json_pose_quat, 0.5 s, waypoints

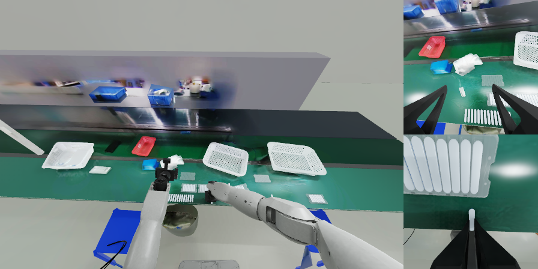R 491 -14 12, 0 0 -100, 1 -100 0, 9. L 604 280 250, 79 7 -61, -1 -99 -12, 89. Base. Camera 157 59 1014, 71 0 -70, 0 -100 0
{"right": {"position": [0.491, -0.014, 0.012], "rotation": [0.001, 1.000, 0.007, -0.001], "gripper": 0.009}, "left": {"position": [0.604, 0.280, 0.250], "rotation": [0.053, -0.896, 0.032, -0.440], "gripper": 0.089}, "base": [0.000, 0.000, 0.000]}

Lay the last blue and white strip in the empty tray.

{"right": {"position": [0.486, -0.012, 0.033], "rotation": [0.001, 1.000, 0.006, -0.001], "gripper": 0.006}, "left": {"rotation": [0.053, -0.896, 0.031, -0.440]}}
